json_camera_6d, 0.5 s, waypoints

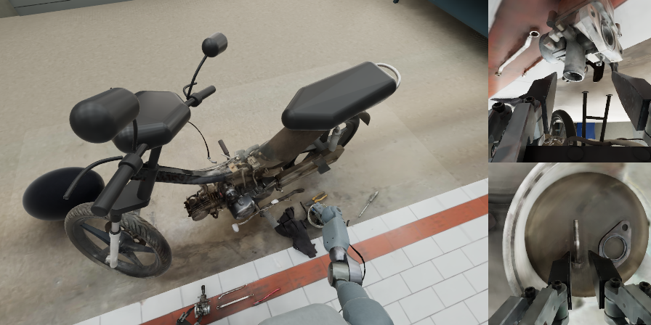R 462 356 1511, 8 30 95, 75 -65 15, 17. L -217 703 1153, 39 -16 90, -85 -44 29, 49. Camera 1493, 0 -55 -83
{"right": {"position": [0.462, 0.356, 1.511], "rotation": [-0.661, -0.697, 0.277, 0.746, -0.649, 0.147], "gripper": 0.017}, "left": {"position": [-0.217, 0.703, 1.153], "rotation": [-0.346, 0.885, 0.311, -0.852, -0.435, 0.291], "gripper": 0.049}}

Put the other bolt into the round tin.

{"right": {"position": [0.456, 0.335, 1.448], "rotation": [-0.666, -0.695, 0.272, 0.742, -0.656, 0.140], "gripper": 0.025}, "left": {"position": [-0.248, 0.695, 1.104], "rotation": [-0.347, 0.886, 0.307, -0.851, -0.435, 0.294], "gripper": 0.050}}
